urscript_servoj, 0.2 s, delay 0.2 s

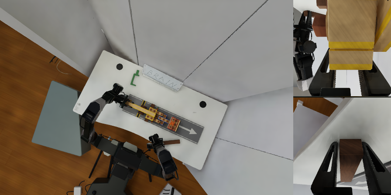R joints 47 111 -29 7 -19 -72, 169 -217 14, 13 -23 -97, 87 49 1, 38. L joints -8 122 -69 16 -59 -107, 355 133 127, 0 -87 -49, 100 0 0, 31. Camera 330 -4 1430, 10 4 -99, 41 -91 0
servoj([0.8175, 1.9412, -0.5126, 0.1268, -0.3331, -1.2551]) # right
rq_move(155) # right
servoj([-0.1410, 2.1222, -1.1973, 0.2772, -1.0261, -1.8721]) # left
rq_move(173) # left

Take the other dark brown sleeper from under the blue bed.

servoj([0.8583, 1.8383, -0.5996, 0.3209, -0.3356, -1.2218]) # right
rq_move(156) # right
rq_move(255) # left
